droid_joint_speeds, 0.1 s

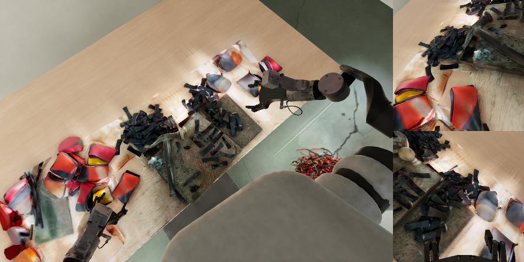R joints -70 55 46 -121 30 10 34, 316 -352 142, 62 42 -66, 70 -68 22, 70. L joints -47 92 98 -121 -36 0 -3, 306 234 69, 51 -52 -69, -84 -49 -25, 70. Camera 132 19 834, 26 -19 -95, -59 -81 0

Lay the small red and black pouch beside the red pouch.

[0.00, 0.00, 0.00, 0.00, 0.00, 0.00, 0.00, 0.01, 0.05, 0.05, 0.05, -0.08, 0.07, -0.02, 0.10, 0.00]
